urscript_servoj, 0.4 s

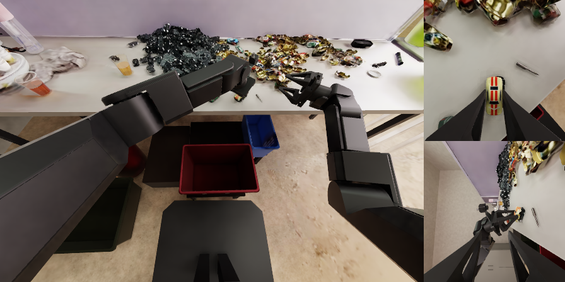R joints -24 25 -2 -77 -112 -13 69, 635 -246 109, 49 87 0, 0 0 -100, 48. L joints 59 0 -70 63 53 17 -62, 676 -107 30, 39 -32 -86, -64 -77 0, 28. Torso joints 124. Base. Camera 217 27 424, 49 -2 -87, 0 -100 2
servoj([-0.4154, 0.4365, -0.0426, -1.3481, -1.9591, -0.2303, 1.1978]) # right
rq_move(132) # right
servoj([1.0361, -0.0046, -1.2196, 1.1024, 0.9321, 0.2931, -1.0783]) # left
rq_move(184) # left
set_torso([0.124])
set_base([0.000, 0.000, 0.0000])

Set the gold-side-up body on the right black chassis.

rq_move(129) # right
servoj([1.0324, 0.0099, -1.2233, 1.0852, 0.9304, 0.2921, -1.0689]) # left
rq_move(192) # left
